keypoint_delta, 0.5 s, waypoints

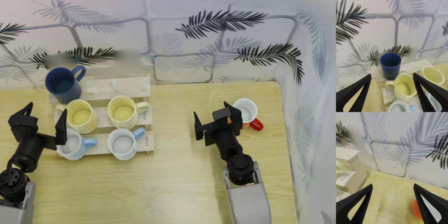R 127 1120 309, -30 40 87, 95 0 32, 89. L -304 993 275, 21 30 93, 98 -1 -22, 89. Camera 1292, 0 96 26, 100 0 0

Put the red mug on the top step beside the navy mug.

R591556503528498529546497493 L500500500505500499496500501
